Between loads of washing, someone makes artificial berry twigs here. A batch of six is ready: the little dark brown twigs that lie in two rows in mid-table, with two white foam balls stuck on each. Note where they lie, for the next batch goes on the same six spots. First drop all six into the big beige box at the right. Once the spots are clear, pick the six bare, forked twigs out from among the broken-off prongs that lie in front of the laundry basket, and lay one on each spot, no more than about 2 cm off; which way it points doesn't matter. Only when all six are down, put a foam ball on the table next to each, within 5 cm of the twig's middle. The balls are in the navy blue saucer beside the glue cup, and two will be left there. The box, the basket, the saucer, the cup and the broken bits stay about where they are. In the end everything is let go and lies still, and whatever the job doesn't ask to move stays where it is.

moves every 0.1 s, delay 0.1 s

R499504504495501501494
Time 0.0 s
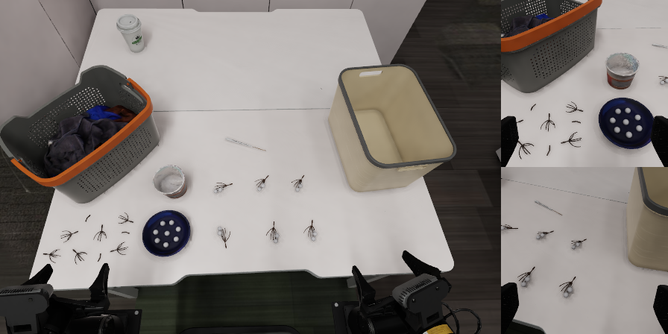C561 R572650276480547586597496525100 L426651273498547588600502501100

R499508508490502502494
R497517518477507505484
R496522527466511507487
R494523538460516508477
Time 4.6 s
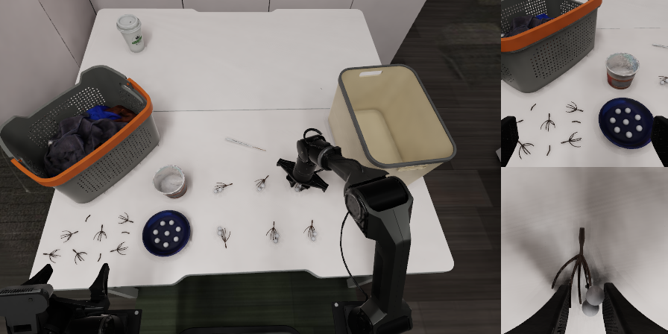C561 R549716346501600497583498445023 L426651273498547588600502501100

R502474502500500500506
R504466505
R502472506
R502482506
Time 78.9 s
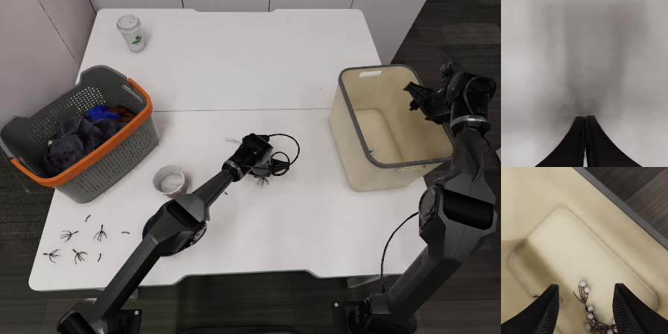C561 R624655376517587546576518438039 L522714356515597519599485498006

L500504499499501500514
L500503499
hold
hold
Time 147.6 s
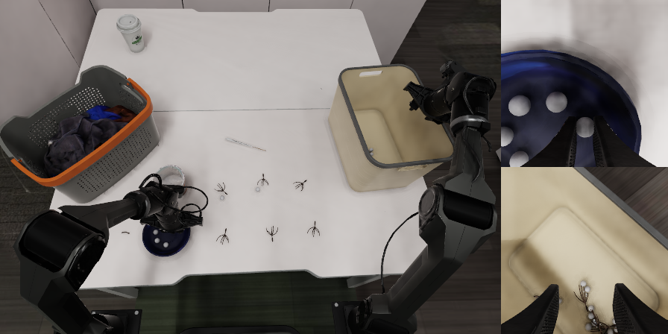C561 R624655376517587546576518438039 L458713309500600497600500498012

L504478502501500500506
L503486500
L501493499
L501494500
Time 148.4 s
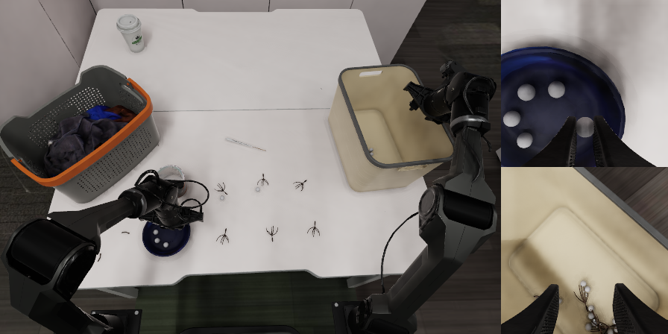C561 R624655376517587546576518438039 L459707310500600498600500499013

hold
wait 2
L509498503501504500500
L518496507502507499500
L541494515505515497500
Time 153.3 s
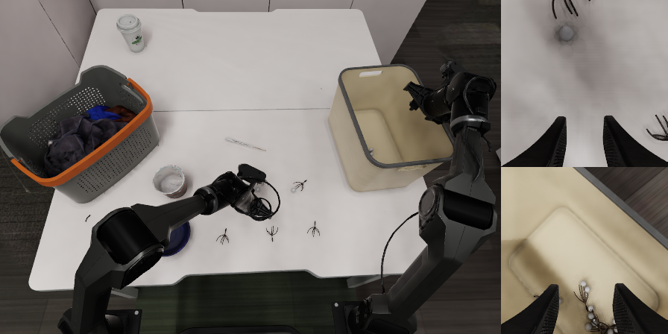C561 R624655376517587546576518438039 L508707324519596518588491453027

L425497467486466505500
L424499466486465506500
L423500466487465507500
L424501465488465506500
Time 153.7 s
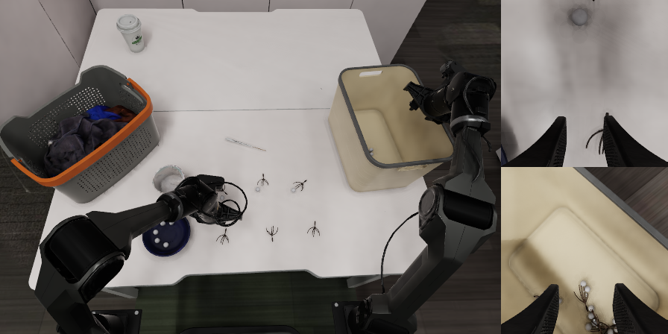C561 R624655376517587546576518438039 L484705314509599510599492491027

L424502465489466506500
L434504469491470505500
L443505473492474504500
L460504480495482503500
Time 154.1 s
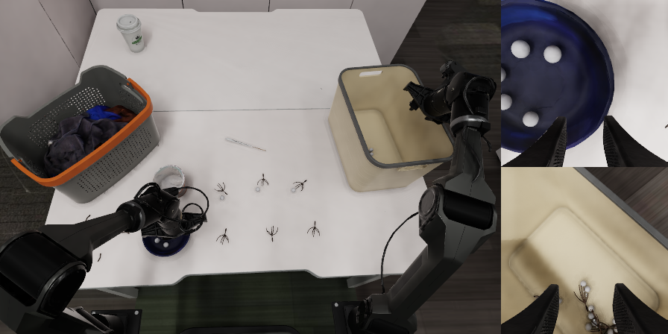C561 R624655376517587546576518438039 L460706304502600501596498529027

L473503486498489502500
L486501493499494501500
L493499497
L497499500
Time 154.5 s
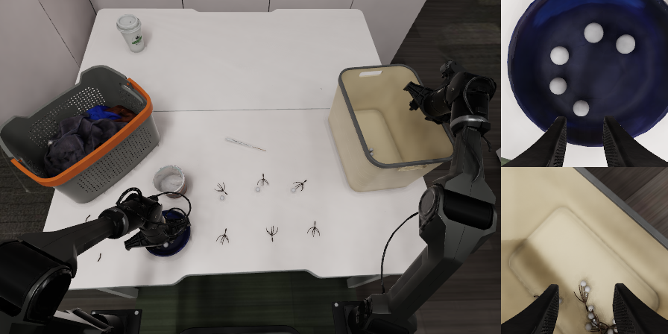C561 R624655376517587546576518438039 L452707299500600498591501541027

L497499499
L498499499
L498499499
L498499499
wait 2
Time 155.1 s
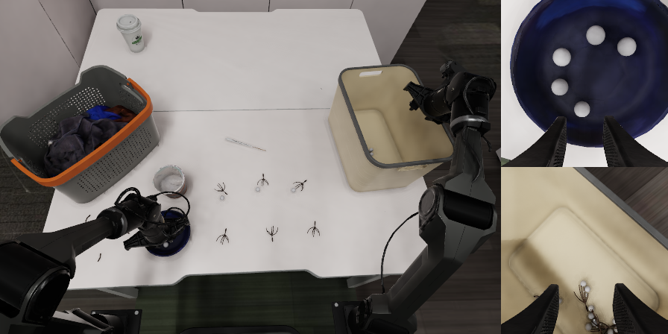C561 R624655376517587546576518438039 L452707299500600498591501541027

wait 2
L499507499
L499513499
L499518498
L500521500
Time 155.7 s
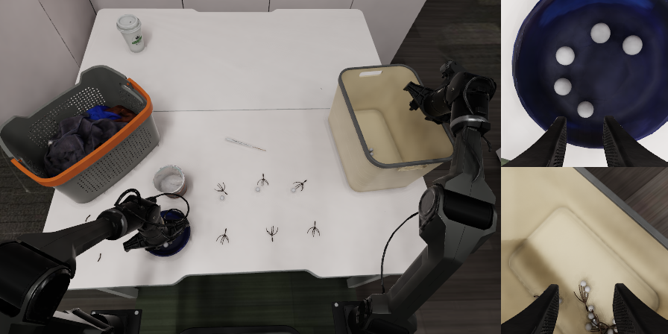C561 R624655376517587546576518438039 L451708298500600498591501542027

L500518500
L500514501
L500510500
L500507500
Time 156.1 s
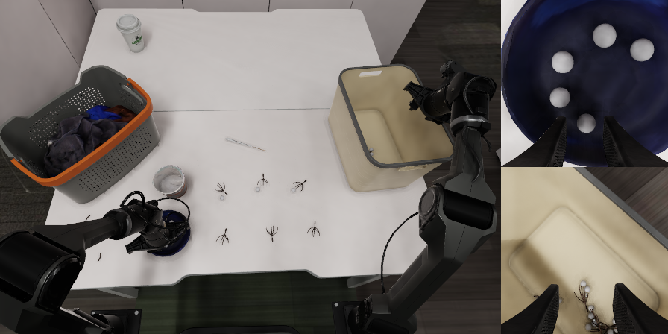C561 R624655376517587546576518438039 L451713298500600498591501542027

L500505499
L500504499
L500504499499501500495
L500503500500501500495
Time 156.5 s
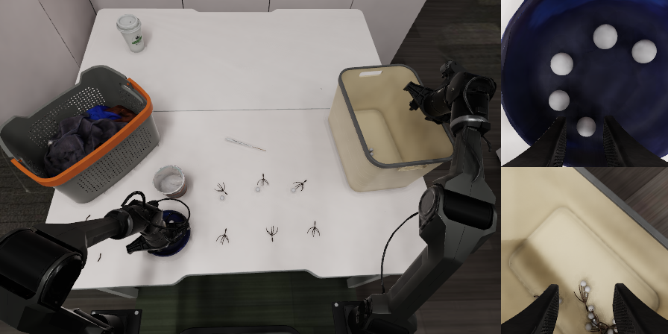C561 R624655376517587546576518438039 L451714298500600498591501542027

L500502500500501500492
L501501500500500500492
L500500500500500500492
L500500500500500500493
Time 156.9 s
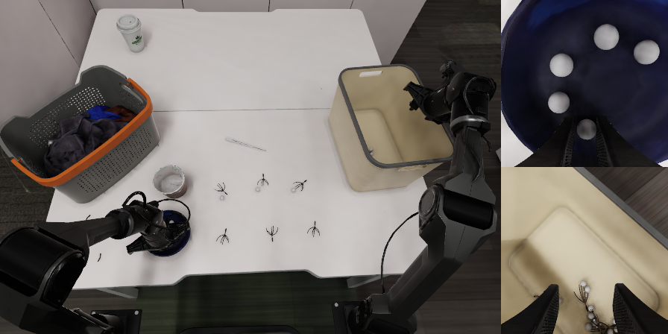C561 R624655376517587546576518438039 L451715298500600498591501542016

L500493500500500500494
L500486500500500500495
L503478500500500500495
L506472501500500500495
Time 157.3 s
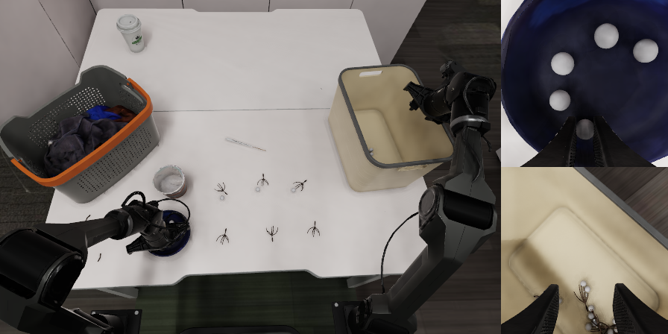C561 R624655376517587546576518438039 L451713298500600498591501542013

L505478502500500500506
L504486501
L502493501
L502494501
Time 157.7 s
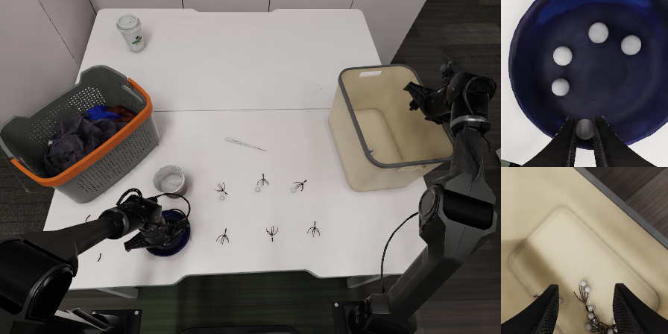C561 R624655376517587546576518438039 L452708299500600498591501542013

L503494501
L503494502
L502496501
L501497501
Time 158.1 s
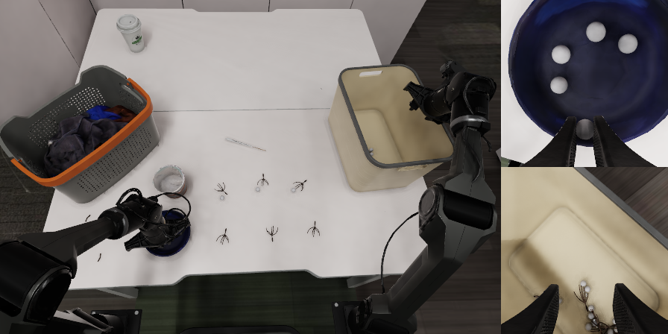C561 R624655376517587546576518438039 L452707299500600498591501542013

hold
hold
hold
hold
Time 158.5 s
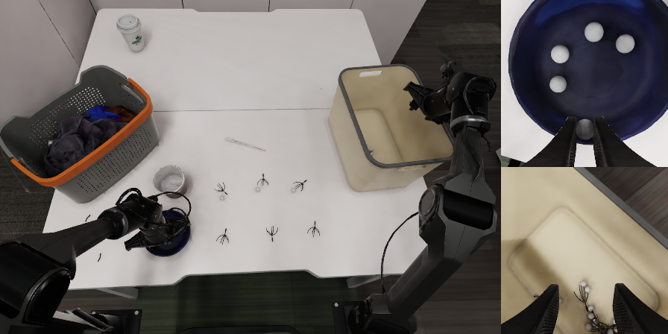C561 R624655376517587546576518438039 L452707299500600498591501542013

L508499501501505500500
L517497501501510500500
L539495503502523499500
L556494504502534499500
L570497504503543499500
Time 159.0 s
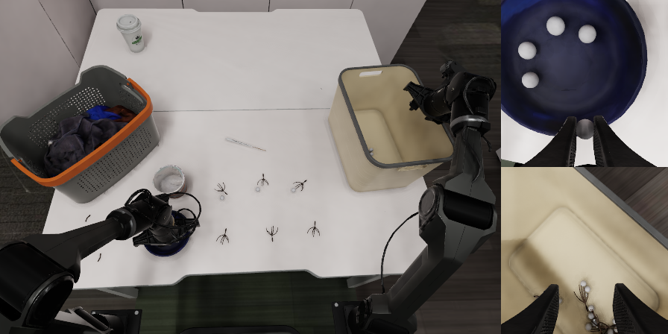C561 R624655376517587546576518438039 L461705300501600501596499527013

L577499504503547499500
L580501504504549499500
L582502504505549498500
L582504504505548498500
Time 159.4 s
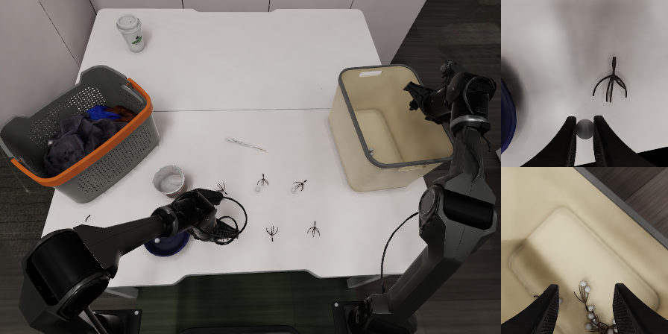C561 R624655376517587546576518438039 L487703302505600505597496475013

L582505504506547499500
L582507504506544499500
L583508504506542499500
L582511504506539499500
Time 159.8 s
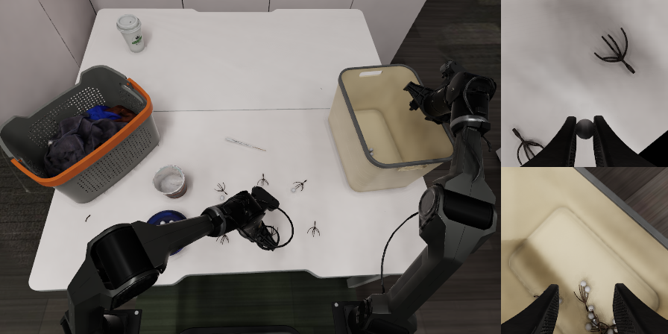C561 R624655376517587546576518438039 L516704305512599508571497429013

L581513504506536499500
L570517504505529500500
L559521503504523500500
L536523502501513501500
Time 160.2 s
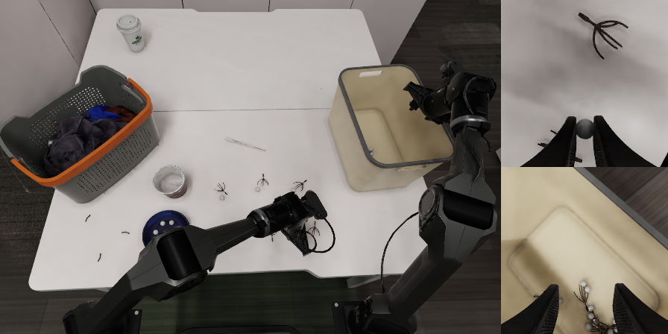C561 R624655376517587546576518438039 L543708307518598509538502408013

L518523502500506502500
L507520501
L503516501
L502512501
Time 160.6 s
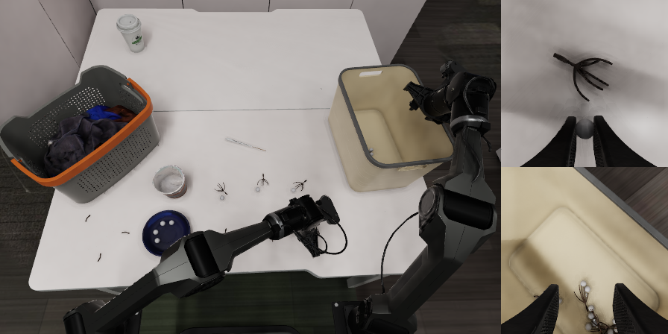C561 R624655376517587546576518438039 L550714307517598508531503405013

L501509500
L501506500
L501505500
L501505500500501500516
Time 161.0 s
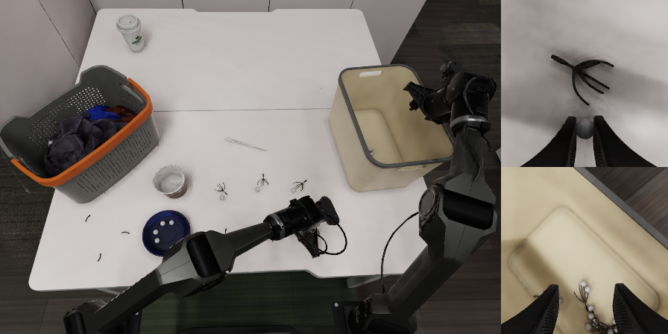C561 R624655376517587546576518438039 L550715307517598508531503405013

L500505500500501500516
L500505500500501500509
L500505500
L500504500
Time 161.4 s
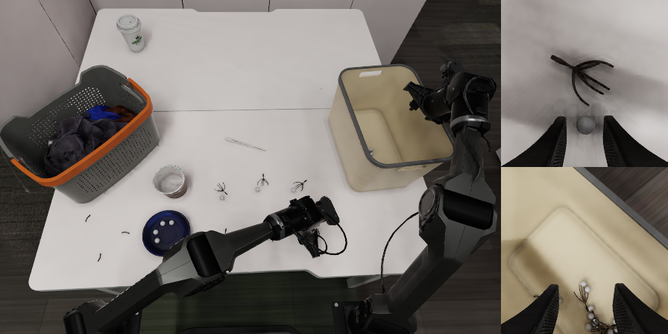C561 R624655376517587546576518438039 L550715307517598508531503405027

L500503500
hold
hold
hold
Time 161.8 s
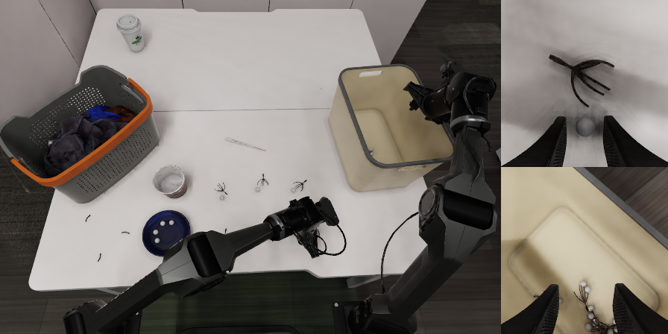C561 R624655376517587546576518438039 L550716307517598508530503405027

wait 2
L498491500
L497483499
L482476498499498500500
L468470497499495501500
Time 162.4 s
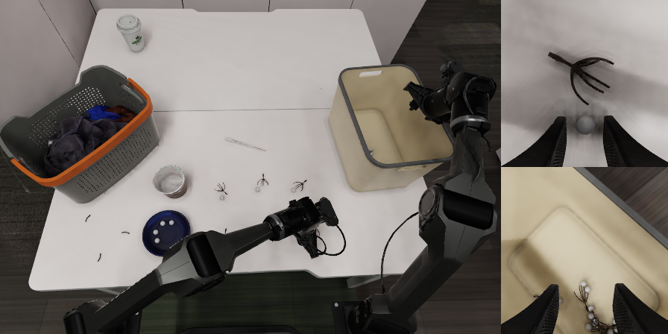C561 R624655376517587546576518438039 L549715307516598508530503405027

L446473498498491501500
L431478500498487501500
L420485502498483501500
L418488502497480502500
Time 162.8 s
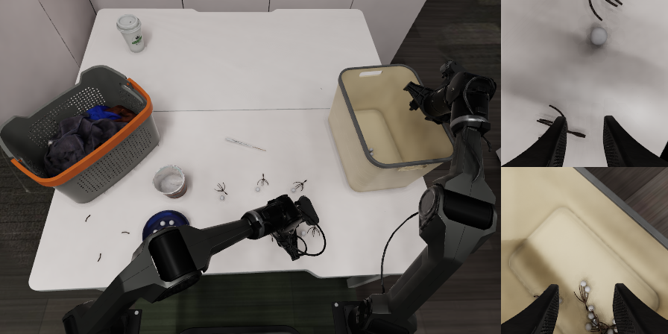C561 R624655376517587546576518438039 L530708304511599506537502407027

L419491501497479502500
L419492501497478502500
L418494500497476502500
L418495500497474502500
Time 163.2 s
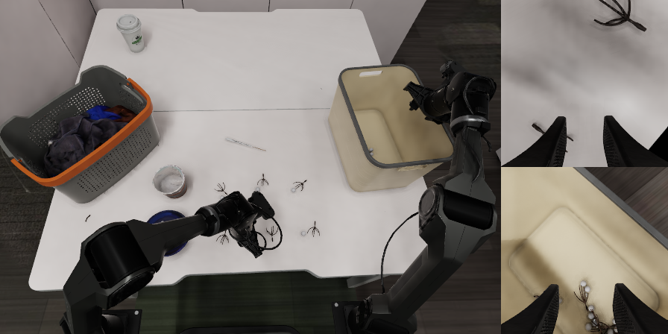C561 R624655376517587546576518438039 L502706303505600504557500418027

L418497499496471502500
L417498499496470502500
L417500499497467502500
L418501498497465502500
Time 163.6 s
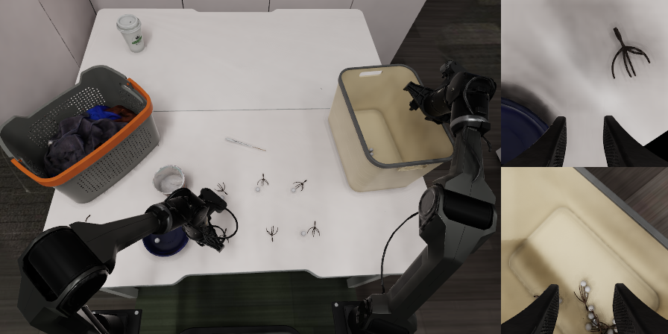C561 R624655376517587546576518438039 L474705302501600500579500439027

L428502498498467501500
L437503498498470500500
L456502499500478500500
L470502500500485500500
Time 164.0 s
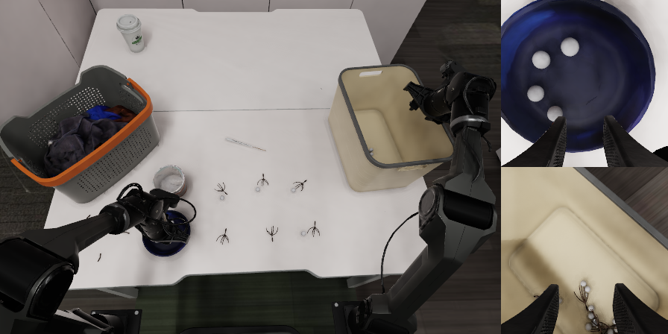C561 R624655376517587546576518438039 L450707301499600497596500471027

L485500501501492500500
L493499501501496499500
L497498501
L499498500
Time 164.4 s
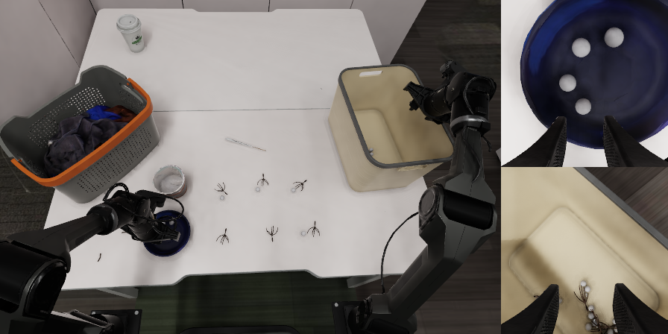C561 R624655376517587546576518438039 L445707301499600497598500479027

L499498500
L499498500
hold
hold
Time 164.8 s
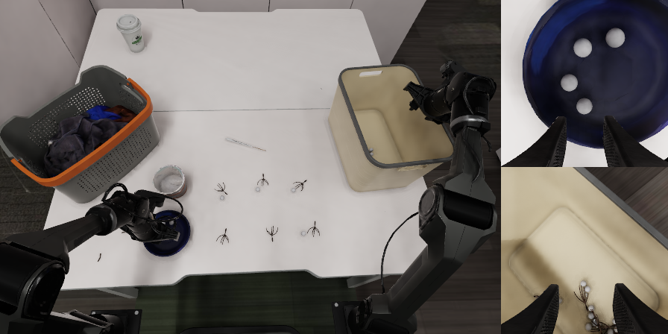C561 R624655376517587546576518438039 L445707301500600498598500480027

hold
hold
hold
L500506500
L501513501
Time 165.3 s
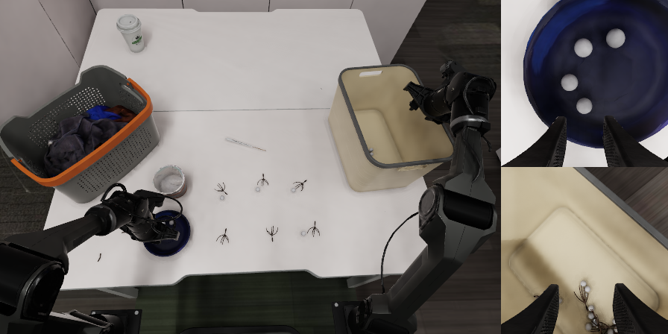C561 R624655376517587546576518438039 L445707301500600498598500481027

L501518501
L500522500
L500519500
L500515500
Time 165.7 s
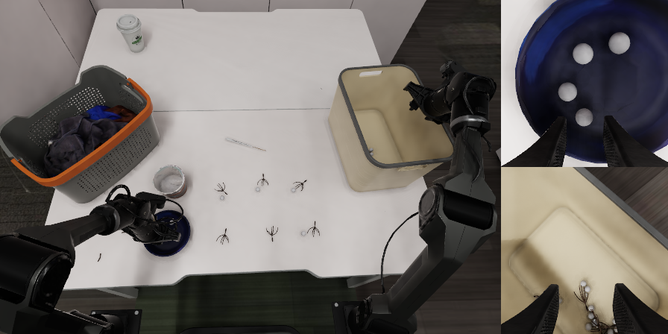C561 R624655376517587546576518438039 L445711301500600498598499481027

L500510500
L500507499
L500505498
L500504498
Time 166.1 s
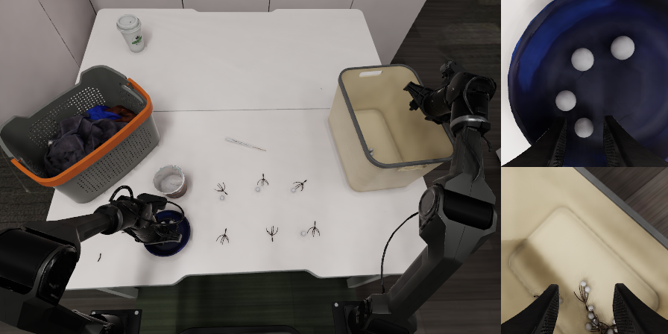C561 R624655376517587546576518438039 L445714302500600499598499481027

L500504498499500501495
L500504499499500501495
L499503499499500501492
L499502500499500501492
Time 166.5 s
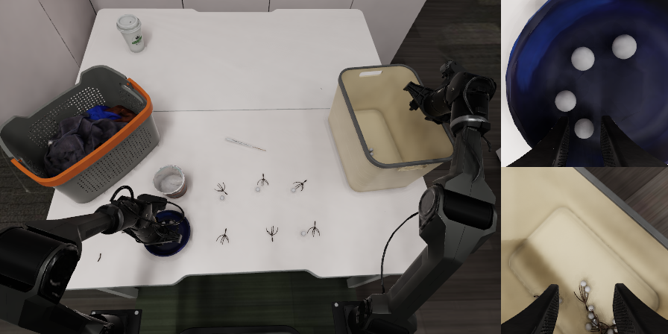C561 R624655376517587546576518438039 L445714301500600498598499481022

L500500500500500500492
L500500500500500500493
L500493501500500500494
L500486501500500500495
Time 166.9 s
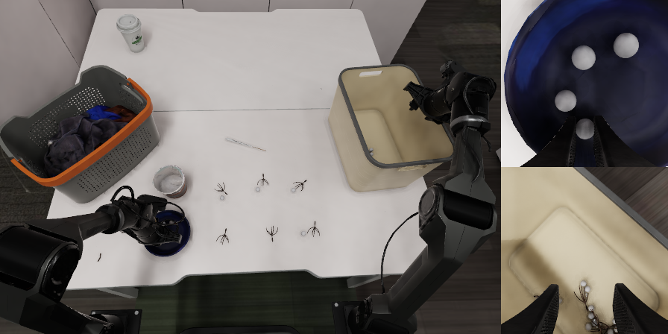C561 R624655376517587546576518438039 L445715301500600498598499481013

L503478501500500500495
L505471501500500500495
L505478501500501500506
L503487500
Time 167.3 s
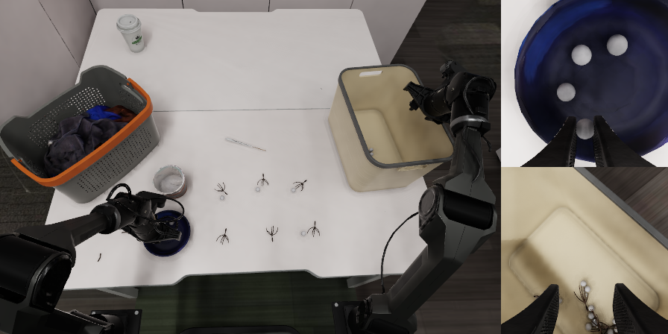C561 R624655376517587546576518438039 L445709302500600498598499482013

L502493500
L501495501
L501495501
L502494501
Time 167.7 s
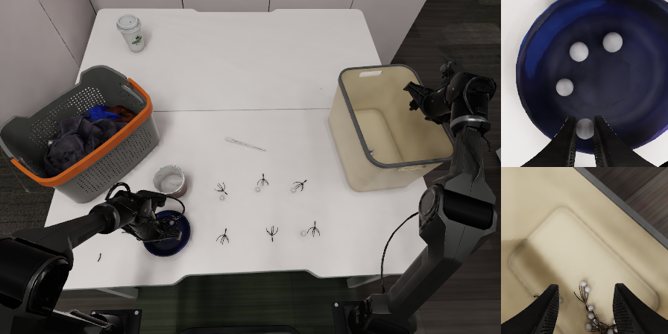C561 R624655376517587546576518438039 L446708301500600497598499482013

L501496501
L501497501
hold
hold
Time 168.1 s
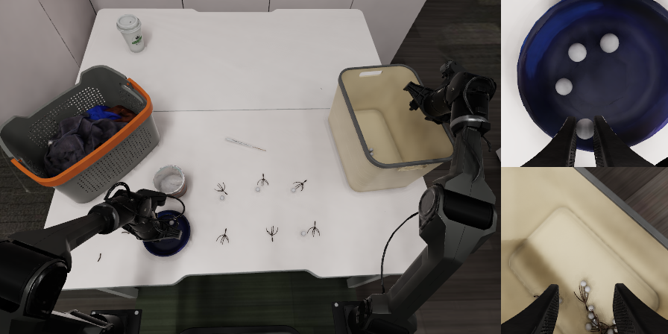C561 R624655376517587546576518438039 L446707302500600498598499481013

hold
hold
L507498500500503500500
L515496501500506500500
L535495502500515500500
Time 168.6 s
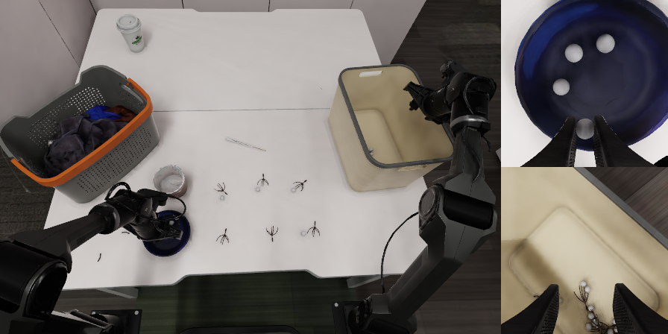C561 R624655376517587546576518438039 L447706302500600498598499479013

L551494502500522500500
L565496502499526501500
L572499501499528501500
L575502501498527501500
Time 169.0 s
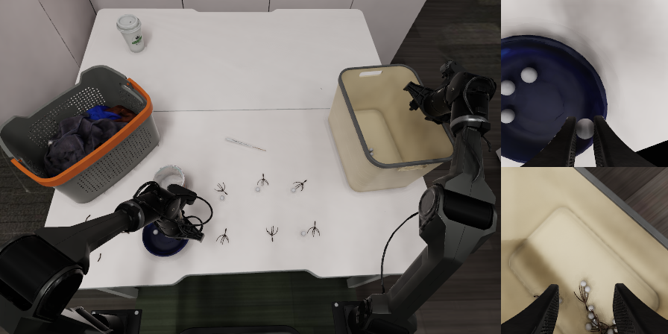C561 R624655376517587546576518438039 L465703304500600499590499456013

L575504501498525501500
L575506501498523502500
L575508501499521502500
L574511501499518502500
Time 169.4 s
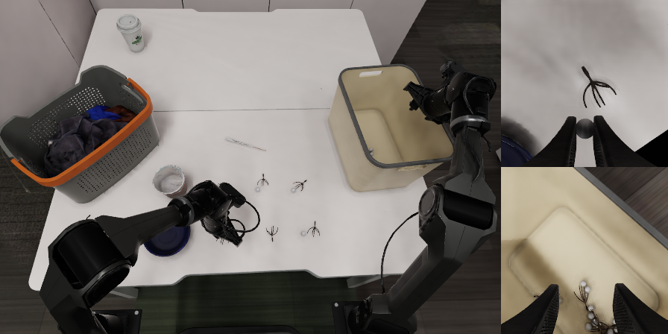C561 R624655376517587546576518438039 L492704305500600499573499431013

L572513501499517501500
L560519500498513502500
L549523500498510502500
L527524499498505502500
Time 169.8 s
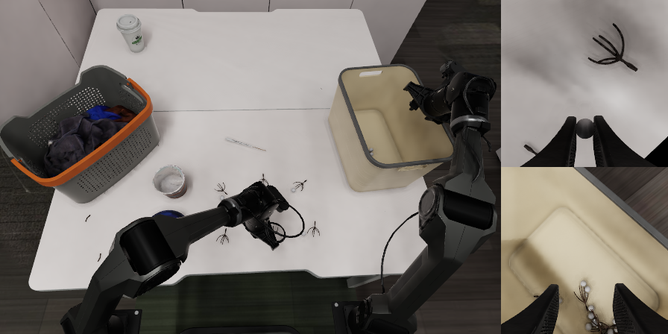C561 R624655376517587546576518438039 L516707306500600499559500419013

L512523499499503502500
L502519499
L501516500
L501512501
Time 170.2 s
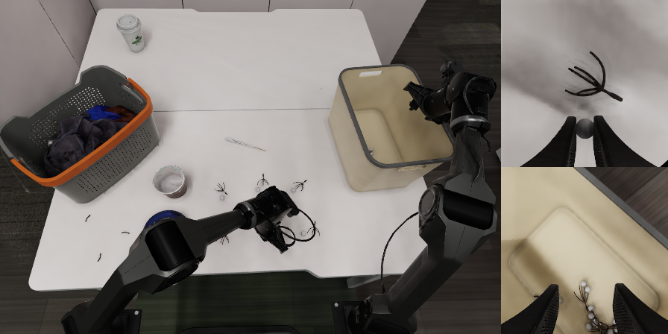C561 R624655376517587546576518438039 L520713306497600498556500417013

L501510501
L501508501
L501507501
L501507501500500499516
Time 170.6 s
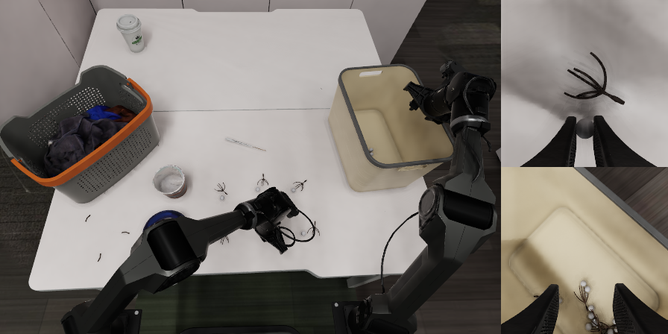C561 R624655376517587546576518438039 L520714306497600498556500417013

L501507500500500499516
L500507500500500500509
L499506500
L499504499
